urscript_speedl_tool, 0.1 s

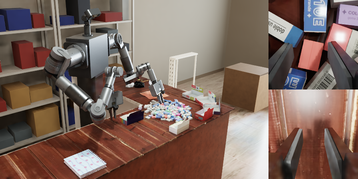R -135 785 1633, 9 99 -10, -77 0 -63, 20. L 214 835 2012, 36 91 -19, -45 0 -89, 32. Camera 858, 0 34 94, 100 0 0

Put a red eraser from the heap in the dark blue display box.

speedl(in_tool([0.000, 0.000, 0.000, 0.00, 0.00, 0.00]), a=5) # right
rq_move(196) # right
speedl(in_tool([-0.003, 0.001, 0.012, 0.00, 0.00, 0.00]), a=5) # left
rq_move(154) # left
